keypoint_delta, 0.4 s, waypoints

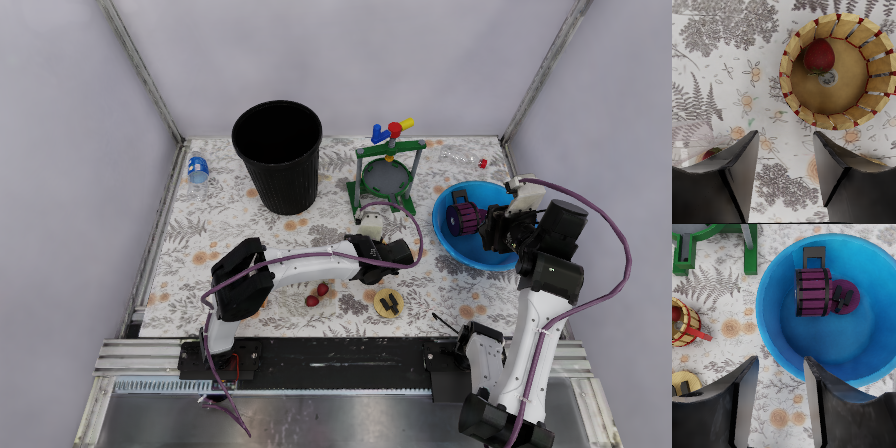R 334 685 402, -14 51 85, 99 0 17, 39. L 51 869 404, -8 74 67, 99 11 -1, 45. Camera 961, -1 86 51, 100 1 0

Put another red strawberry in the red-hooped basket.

R500500500496500499505500501 L449490446555481498548495523
